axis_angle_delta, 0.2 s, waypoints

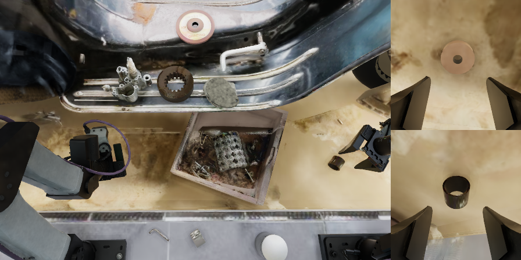R 259 -466 -209, 8 18 -98, -67 -72 -19, 68. L 233 351 -194, 44 8 -89, 12 -99 -3, 75. Camera 119 76 552, 31 -1 -95, -1 -100 1

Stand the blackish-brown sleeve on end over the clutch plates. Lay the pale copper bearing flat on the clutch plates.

right position: 0.0 0.7 -0.4; rotation: 0.91 0.42 -0.04 1.6; gripper: 6.8
left position: 1.0 0.1 -0.2; rotation: 0.14 -0.99 -0.06 1.2; gripper: 7.6
